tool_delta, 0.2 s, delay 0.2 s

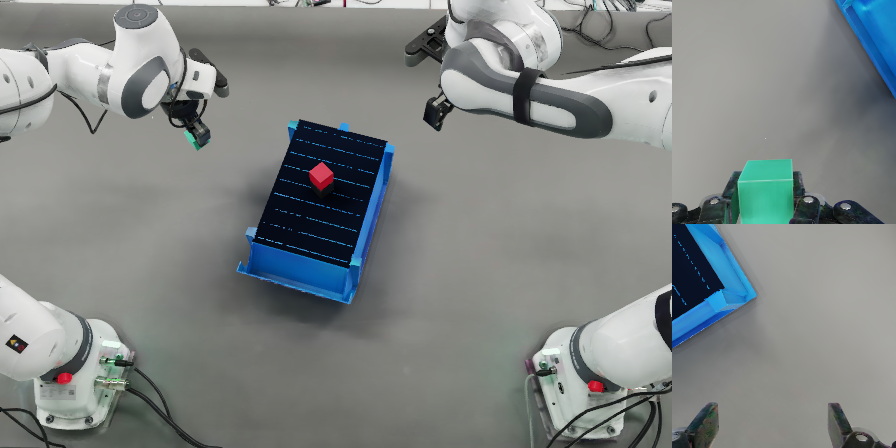R 223 884 617, 3 100 1, 73 -3 69, 76. L -312 999 644, 3 100 0, 65 -2 -76, 35. Camera 1174, 0 92 40, 100 0 0

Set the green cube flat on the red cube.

R477527500503502501499 L513551472503497498465
